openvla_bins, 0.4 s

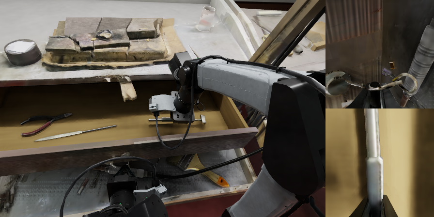R 43 35 605, -19 50 85, -5 -86 50, 13. L -105 175 495, -12 -41 90, -1 91 41, 11. Camera 615, 10 -58 -81

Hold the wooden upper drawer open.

128 129 128 128 129 128 0 128 128 128 128 128 128 0
